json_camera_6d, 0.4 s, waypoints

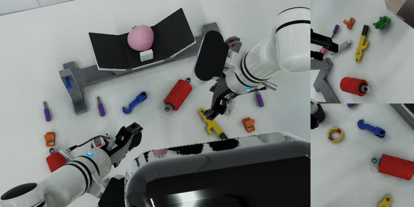R 127 -6 864, -24 28 93, 30 -89 35, 54. L -50 75 832, 40 -24 88, -41 81 41, 42. Camera 922, 0 -37 -93
{"right": {"position": [0.127, -0.006, 0.864], "rotation": [-0.924, -0.360, -0.130, 0.297, -0.888, 0.350], "gripper": 0.054}, "left": {"position": [-0.050, 0.075, 0.832], "rotation": [0.818, 0.527, -0.229, -0.410, 0.815, 0.410], "gripper": 0.042}}

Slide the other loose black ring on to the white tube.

{"right": {"position": [0.127, -0.006, 0.864], "rotation": [-0.921, -0.367, -0.129, 0.304, -0.885, 0.353], "gripper": 0.055}, "left": {"position": [-0.081, 0.083, 0.830], "rotation": [0.698, 0.714, -0.055, -0.626, 0.646, 0.438], "gripper": 0.000}}
